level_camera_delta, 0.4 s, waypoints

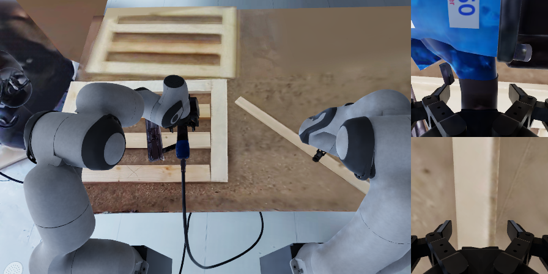R 473 1053 480, 1 100 -1, 67 0 75, 80. L -125 1028 587, -1 100 -1, 100 1 6, 85. Camera 1069, -2 88 47, 100 2 0

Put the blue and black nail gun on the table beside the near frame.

R497499495501500501500 L499502498502499499500
